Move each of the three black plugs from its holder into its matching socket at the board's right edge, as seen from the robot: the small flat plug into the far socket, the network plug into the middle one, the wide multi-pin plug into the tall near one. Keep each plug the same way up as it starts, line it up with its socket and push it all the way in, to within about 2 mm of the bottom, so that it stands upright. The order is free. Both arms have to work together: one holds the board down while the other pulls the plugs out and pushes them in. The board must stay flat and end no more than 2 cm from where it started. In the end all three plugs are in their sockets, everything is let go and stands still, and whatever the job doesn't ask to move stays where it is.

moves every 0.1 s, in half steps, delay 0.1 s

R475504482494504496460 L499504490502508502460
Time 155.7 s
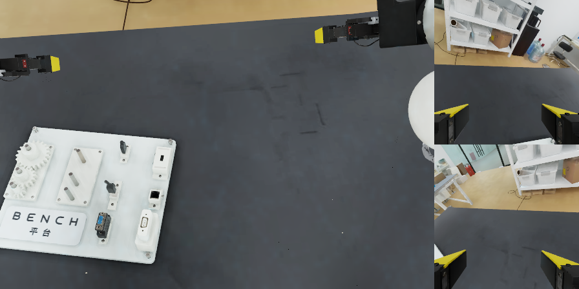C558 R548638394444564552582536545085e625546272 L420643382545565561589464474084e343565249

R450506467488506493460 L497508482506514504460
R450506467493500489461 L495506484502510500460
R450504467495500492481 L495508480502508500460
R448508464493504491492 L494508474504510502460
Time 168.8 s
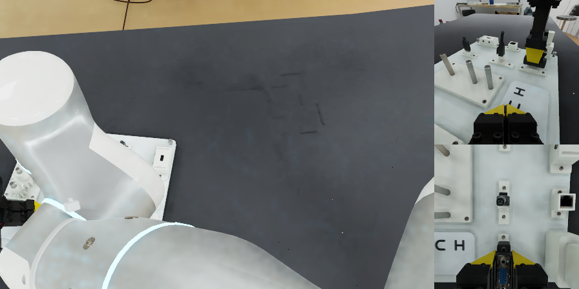C558 R447679323501600499599499489015e526548254 L421684329572566522529501404000e323585230

R504436502 L498506496
R510422503498500502490 L498506496
R512426501 L498508496
R534452500498500500490 L498508496
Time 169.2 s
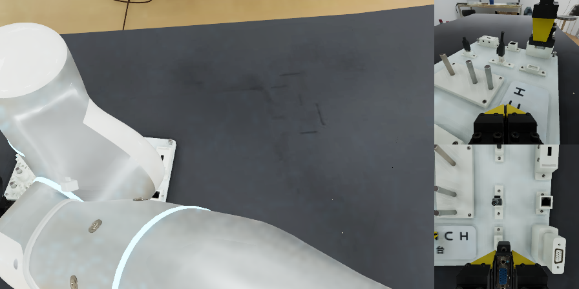C558 R449667322501600497599498489015e532543253 L421684329572566522529501404000e323585230

R554476498496500498490 L498506496
R562490496 L498506496
R548494497496502500490 L498508496
R538498497496500498490 L498508496
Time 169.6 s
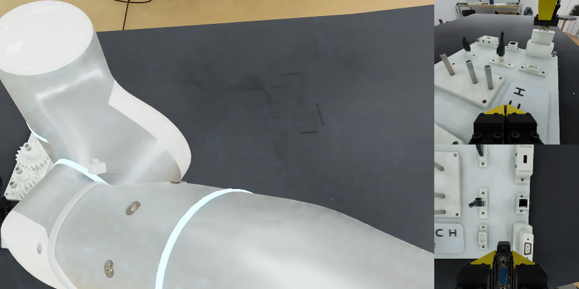C558 R459664322502600495599497489015e538539253 L421684329572566522529501404000e323585230

R530500498 L498506496
R528502500 L498506496
R524500500498500500490 L498508496
R518500499 L498508496
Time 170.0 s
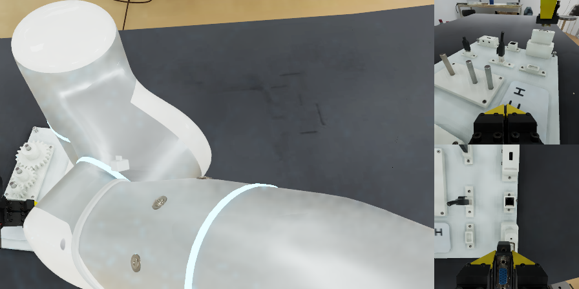C558 R464665321503600493599496490015e541537253 L421684329572566522529501404000e323585230

R510498501 L498506496
R508504503 L498506496
R506506502 L498508496
R506508502498500500490 L498508496
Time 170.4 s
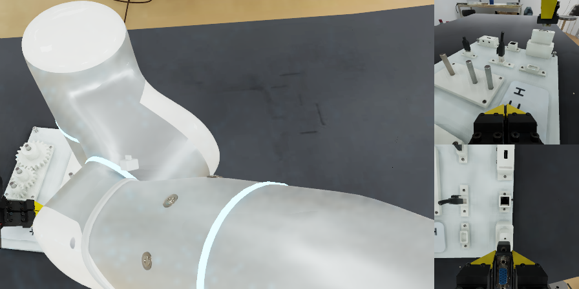C558 R466666321503600493599496490015e542537253 L421684329572566522529501404000e323585230

R504506502 L498506496
R502506502 L498506496
R498504500 L498508496
R496504500 L498508496
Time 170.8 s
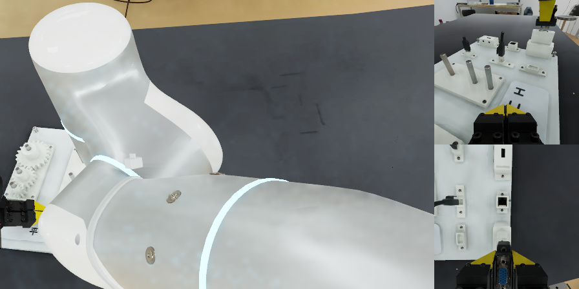C558 R466667321504600492599496490015e542537254 L421684329572566522529501404000e323585230

L498506496
L498506496
L498508496
L498508496
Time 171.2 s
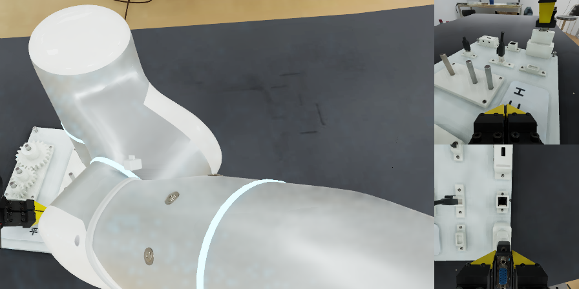C558 R466667321503600492599496490015e541537254 L421684329572566522529501404000e323585230

L498506496
L498506496
L498508496
L498508496
L498506496
R502502500 L498506496
L498508496
R502504498 L498508496
R502504498 L498506496
R502506500 L498506496
R500504500 L498508496
R500504500 L498508496
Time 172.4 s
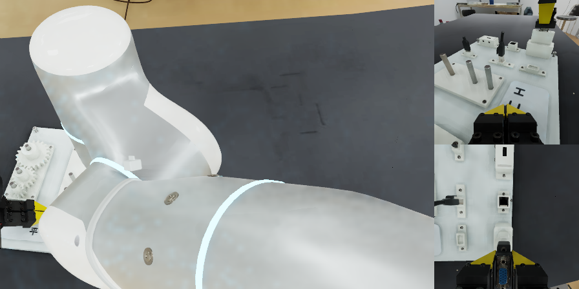C558 R466668321503600492599496490015e541538254 L421684329572566522529501404000e323585230

L498506496
R500502502502500500490 L498506496
R500502502504500500490 L498508496
R502504498506500500490 L498508496
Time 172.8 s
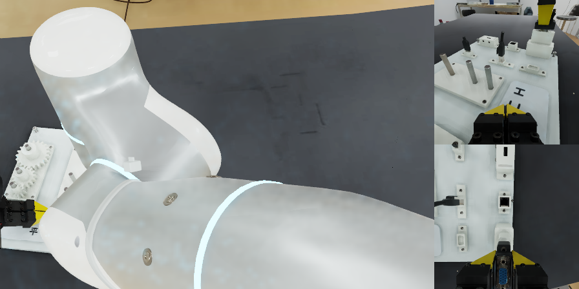C558 R466668321503600493599496490015e541538254 L421684329572566522529501404000e323585230

R504504498506500502490 L498506496
R504504498506500502490 L498506496
R504502498506500502490 L498508496
R502502498506500502490 L498508496
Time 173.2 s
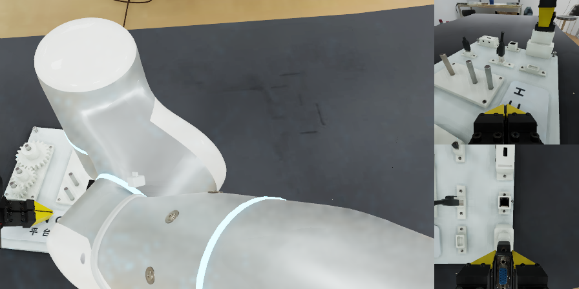C558 R466669321501600497599499490015e540537252 L421684329572566522529501404000e323585230

R502502498506500502490 L498506496
R502502500506500502490 L498506496
L498508496
L498508496
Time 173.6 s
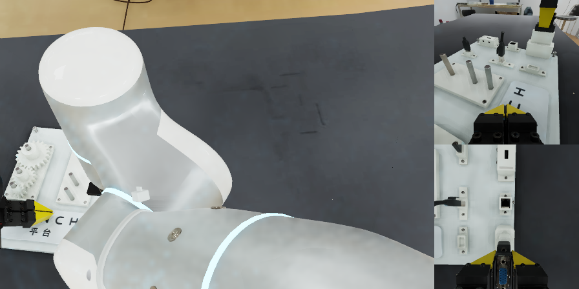C558 R466669321499600500599501490015e540536250 L421684329572566522529501404000e323585230

L498506496
L498506496
L498508496
L498508496
L498506496
L498506496
R502500500500500500517 L498508496
R500500500500500500517 L498508496
R500488502500500500513 L498506496
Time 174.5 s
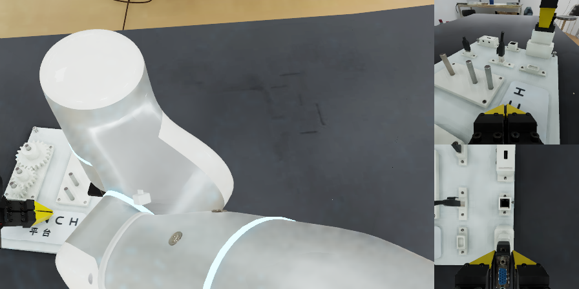C558 R466670321500600500599500489029e540536250 L421684329572566522529501404000e323585230

R498474504 L498506496
R488454529 L498508496
R480440553 L498508496
R457458565 L498506496
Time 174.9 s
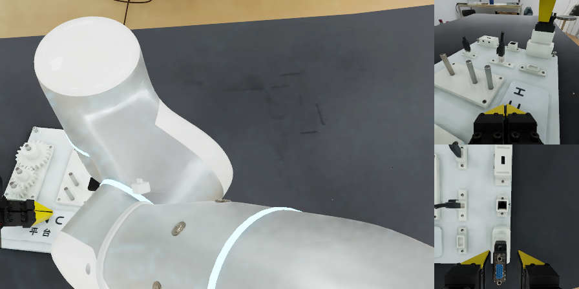C558 R467665323501600499599499490030e541536250 L421684329572566522529501404000e323585230

R442484562 L498506496
R440506550 L498508496
R439520542 L498508496
R437526544 L498506496
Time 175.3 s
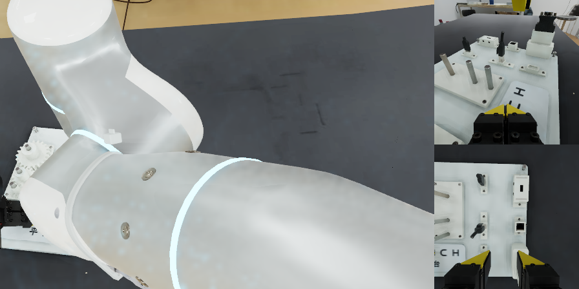C558 R456663335500600500599500489030e536542257 L421684329572566522529501404000e323585230

R441530538 L498506496
R462542524 L498508496
R479550509 L498508496
R494552500 L498506496
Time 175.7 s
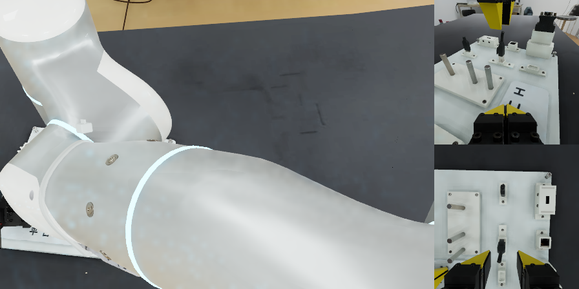C558 R449670340499600501599501489030e530549262 L421684329572566522529501404000e323585230

R496544498 L498506496
R496526498 L498508496
R496522498 L498508496
R496520498 L498506496
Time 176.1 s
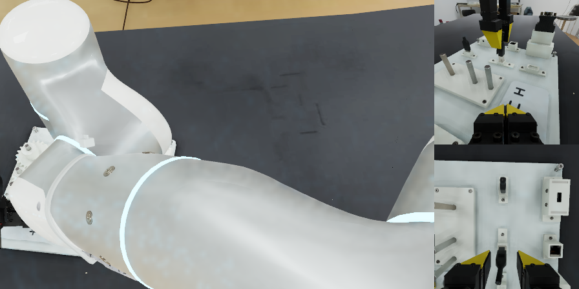C558 R449676340500600501599500489030e527552264 L421684329572566522529501404000e323585230

R496520498 L498506496
R498518496 L498508496
R496516498 L498508496
R496510498 L498506496
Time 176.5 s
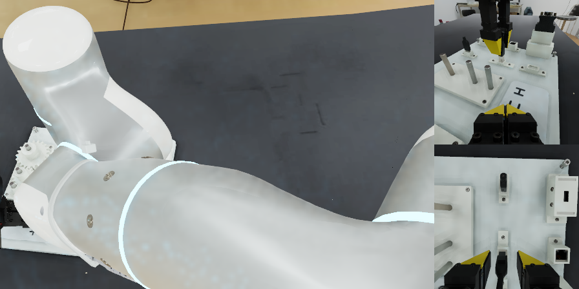C558 R449679340500600501599500489030e526554265 L421684329572566522529501404000e323585230

R496510496 L498506496
R496510498 L498508496
R496514496 L498508496
R498510496 L498506496
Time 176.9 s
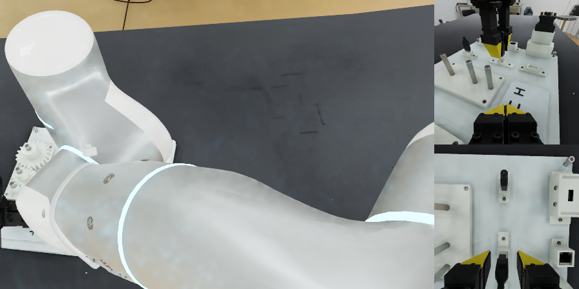C558 R449681340500600501599500489030e526554265 L421684329572566522529501404000e323585230

R498506496 L498506496
R496502498 L498508496
R496500498 L498508496
R496500498 L498506496
R496500498 L498506496
L498508496
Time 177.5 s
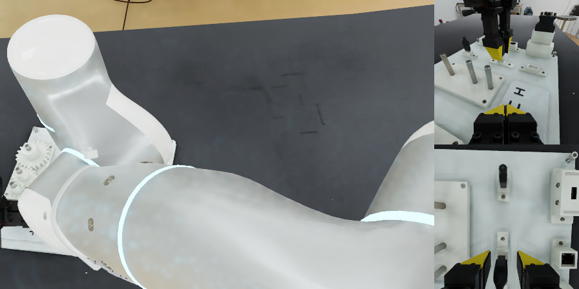C558 R449682340500600500599500489030e526555265 L421684329572566522529501404000e323585230

L498508496
L498506496
L498506496
R498500500500500500470 L498508496
R498500500500500500470 L498508496
R498500500500500500484 L498506496
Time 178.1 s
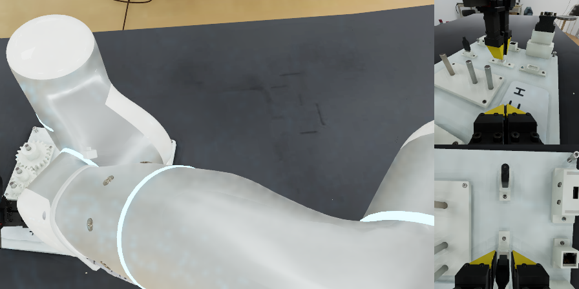C558 R448682340499600500599501490012e526555265 L421684329572566522529501404000e323585230

R500500500500500500489 L498506496
R498498500500500500489 L498508496
R498496502500500500489 L498508496
R498494502 L498506496
R498490502 L498506496
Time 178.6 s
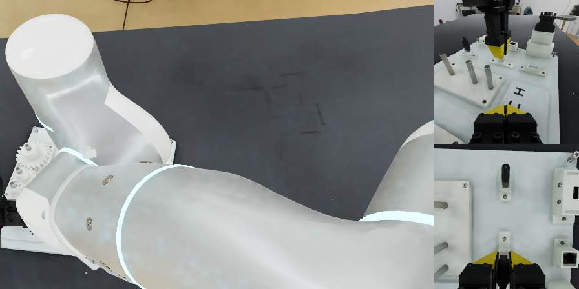C558 R448682340500600500599500490012e526555265 L421684329572566522529501404000e323585230

R498488502 L498508496
R498486502 L498508496
R498484502 L498506496
R498482502 L498506496
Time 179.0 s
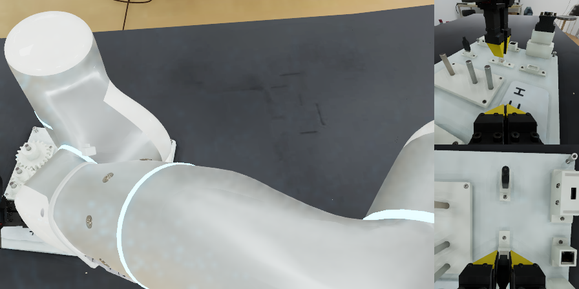C558 R448680340500600500599500489012e526554265 L421684329572566522529501404000e323585230

R506472500498500500490 L498508496
R516462499494500500490 L498508496
R540466501490500499490 L498506496
R556476504488502499490 L498506496
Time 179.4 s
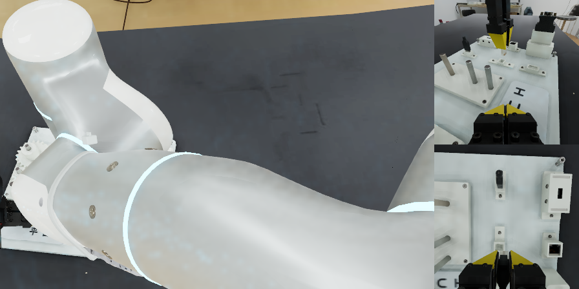C558 R452675339501600496600499490012e530552266 L421684329572566522529501404000e323585230

R562488502486502497490 L498508496
R550494501490502497490 L498508496
R538498503490502499490 L498506496
R534502498490500499490 L498506496
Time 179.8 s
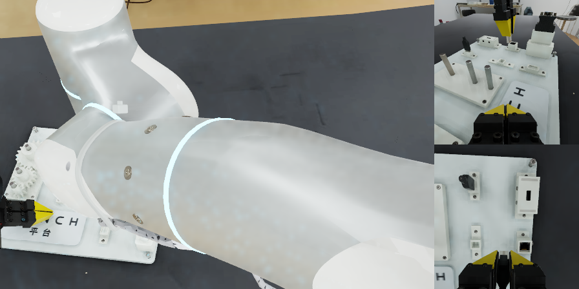C558 R461674339503599488599496490012e536549269 L421684329572566522529501404000e323585230

R530502500490502499490 L498508496
R526500500492502499490 L498508496
R518500501494500500490 L498506496
R514500501 L498506496
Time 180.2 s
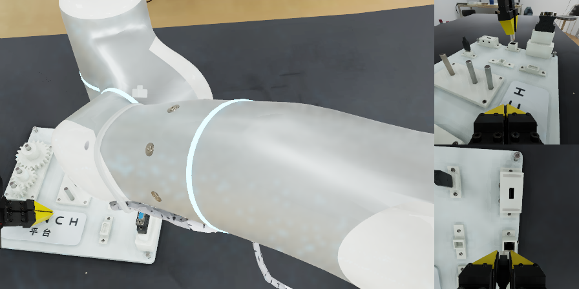C558 R466675339503598482599495490012e540549272 L421684329572566522529501404000e323585230

R508504501496500500490 L498508496
R506506500494500498490 L498508496
R506510502494502500490 L498506496
R502510502 L498506496
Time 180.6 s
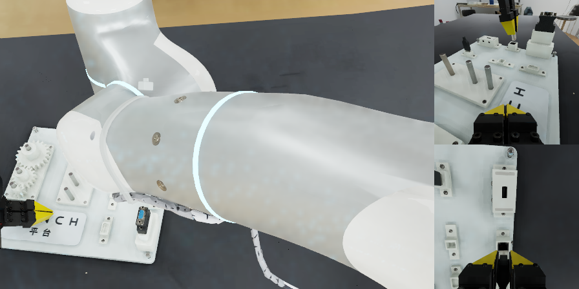C558 R468676338504598479599494490012e540550273 L421684329572566522529501404000e323585230

R502508500 L498508496
R500504500 L498508496
L498506496
L498506496
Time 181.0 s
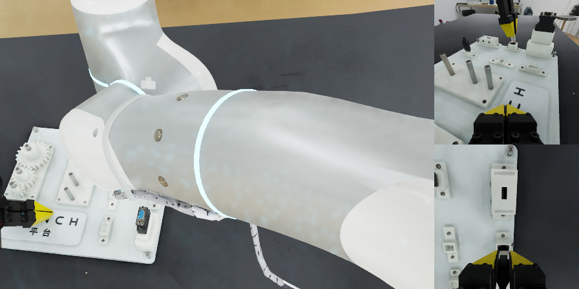C558 R468677339504598478599494489012e540550274 L421684329572566522529501404000e323585230

L498508496
L498508496
L498506496
L498506496
L498508496
R500502500 L498508496
L498506496
R500504498 L498506496
L498508496
R502504498 L498508496
R502504498 L498506496
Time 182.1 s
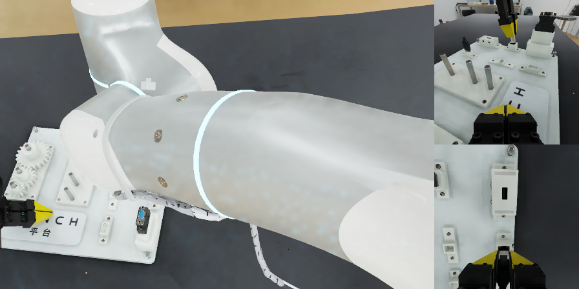C558 R468677339503598479599494490012e540551275 L421684329572566522529501404000e323585230

R500504500 L498506496
R500504500 L498508496
R500504500 L498508496
R498502502 L498506496
L498506496
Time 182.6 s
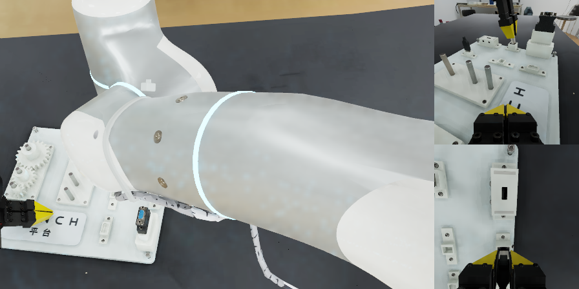C558 R468678339504598479599494489012e540551275 L421684329572566522529501404000e323585230

R500502500 L498508496
R500502498504500500490 L498508496
R500502498 L498506496
R502502496506498500490 L498506496
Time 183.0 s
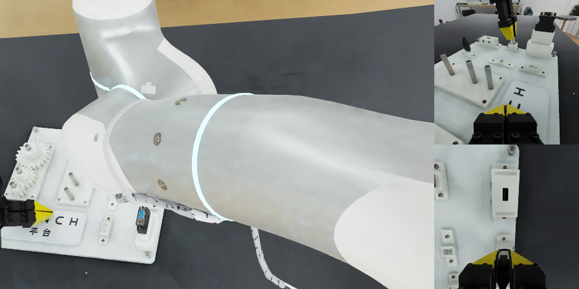C558 R468679339503598480599494489012e540551274 L421684329572566522529501404000e323585230

R502500498508500501490 L498508496
R502500496508500501490 L498508496
R502500496506498502490 L498506496
R502502496506500502490 L498506496
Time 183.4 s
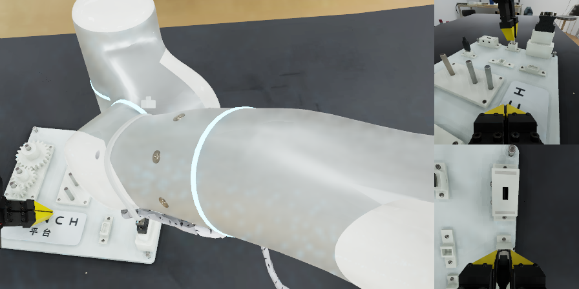C558 R468679339502599485599496490012e539549272 L421684329572566522529501404000e323585230

R502504496506500500490 L498508496
R502504496506500500490 L498508496
R502504496506500500490 L498506496
R502504496506500500490 L498506496
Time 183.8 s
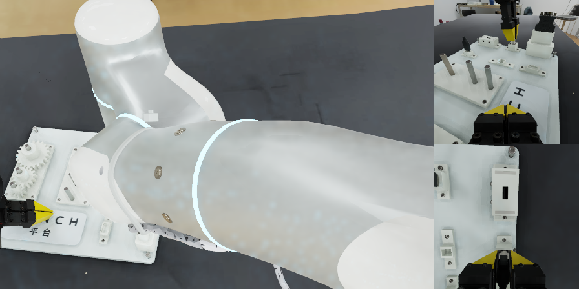C558 R468680338501599488599498489012e539548270 L421684329572566522529501404000e323585230

R502504498506500500490 L498508496
R502504498506498500490 L498508496
R502504498506498500490 L498506496
L498506496
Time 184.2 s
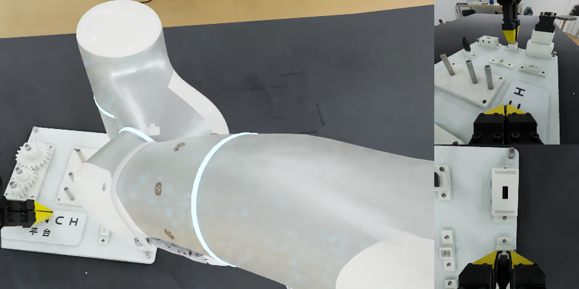C558 R468680338500600493599500489012e538547268 L421684329572566522529501404000e323585230

L498508496
L498508496
L498506496
L498506496
L498508496
L498508496
L498506496
R500502500500500500514 L498506496
R500502500500500500514 L498508496
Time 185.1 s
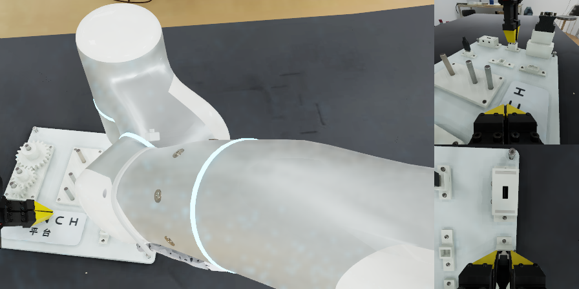C558 R468681338500600494599500490014e537547267 L421684329572566522529501404000e323585230

R500500500500500500512 L498508496
L498506496
L498506496
L498508496
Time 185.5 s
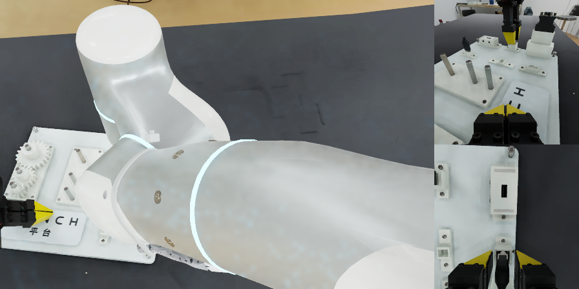C558 R468681338500600494599499490025e538547267 L421684329572566522529501404000e323585230

L498508496
R500486504 L498506496
R500472504 L498506496
R490452535 L498508496
R482440565504502502500 L498508496
R463458578508502505500 L498506496
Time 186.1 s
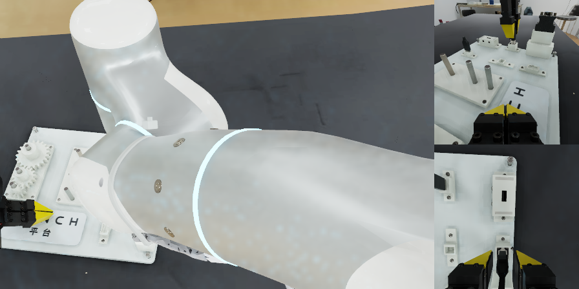C558 R467674343501600494599499490025e538547268 L421684329572566522529501404000e323585230

R453484571508502503500 L498506496
R448506561 L498508496
R466508536 L498508496
R465512538504500502500 L498506496
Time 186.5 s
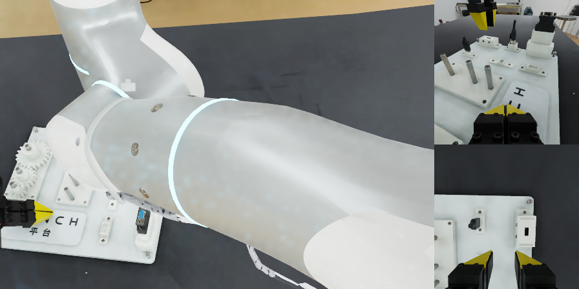C558 R459672354500600497599500489025e534553272 L421684329572566522529501404000e323585230

R463516538 L498506496
R463520538504500500500 L498508496
R470518532 L498508496
R481512519 L498506496
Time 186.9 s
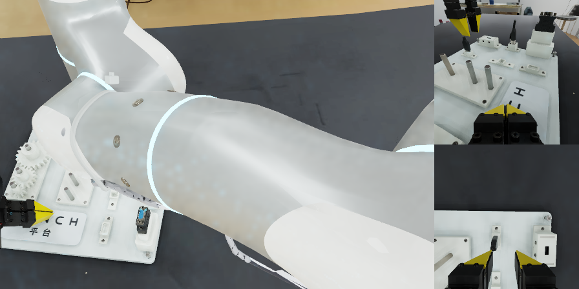C558 R453674361499600500599500489025e531559276 L421684329572566522529501404000e323585230

R489516509 L498506496
R494522504 L498508496
R496526502 L498508496
R498524502 L498506496
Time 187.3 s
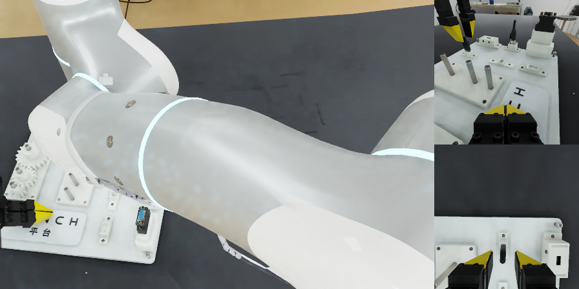C558 R451677362499600500599501489025e529562277 L421684329572566522529501404000e323585230

R498518502 L498506496
R498512502 L498508496
R500512500 L498508496
R500514500 L498506496
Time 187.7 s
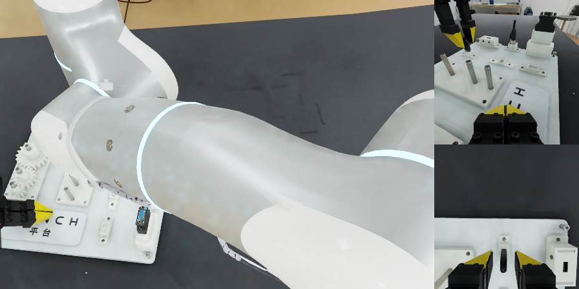C558 R451679363499600500599501489025e528564278 L421684329572566522529501404000e323585230

R500518498 L498506496
R502516498 L498508496
R502510498 L498508496
R502504498 L498506496
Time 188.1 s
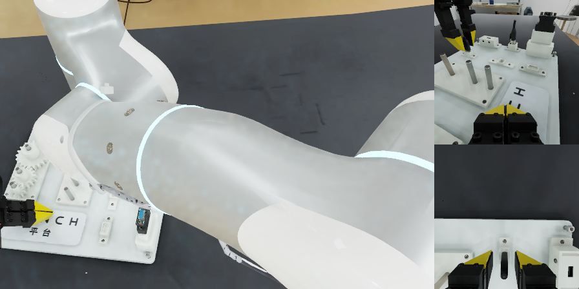C558 R451681363499600500599501489025e527565278 L421684329572566522529501404000e323585230

L498506496
L498508496
L498508496
L498506496
L498506496
L498508496
R500500500502500500475 L498508496
R500500500502500500475 L498506496
R500500500500500498488 L498506496
